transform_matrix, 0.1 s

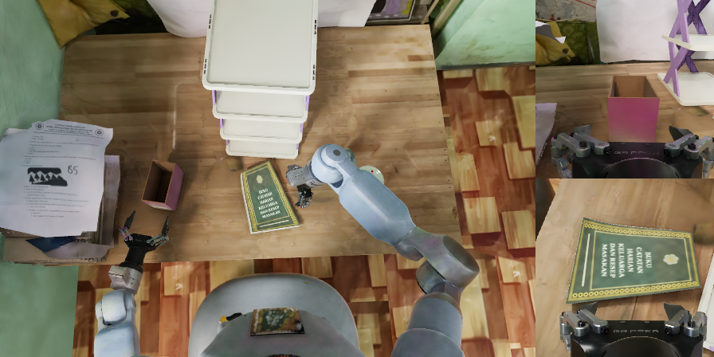R 436 -73 91, -3 28 -96, 96 27 5, 90. L 374 365 116, 92 -19 -34, -20 -98 0, 103. Camera 183 11 1324, 23 -1 -97, -3 -100 0
right matrix: -0.275 0.961 -0.027 0.436 0.922 0.272 0.276 -0.073 0.273 0.051 -0.961 0.091; gripper: 0.090
left matrix: 0.332 -0.204 0.921 0.374 -0.069 -0.979 -0.192 0.365 0.941 0.001 -0.340 0.116; gripper: 0.103

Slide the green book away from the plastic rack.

right matrix: -0.341 0.937 -0.075 0.456 0.910 0.349 0.222 -0.074 0.234 0.007 -0.972 0.049
left matrix: 0.337 -0.207 0.919 0.372 -0.069 -0.978 -0.195 0.363 0.939 0.003 -0.344 0.114
